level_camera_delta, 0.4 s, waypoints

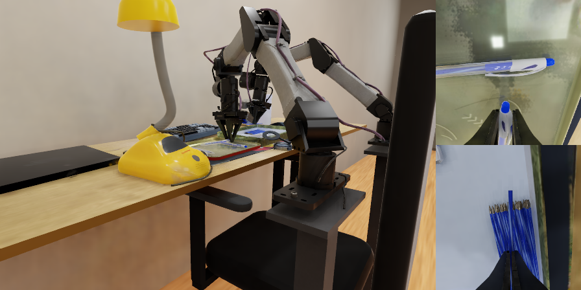R 163 144 1217, -16 98 -9, -67 -4 74, 1. L 40 163 905, 2 100 -8, 74 -7 -67, 11. Camera 198, 0 20 98, 100 0 0

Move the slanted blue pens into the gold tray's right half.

R515536495497498490517 L525494482508598498489
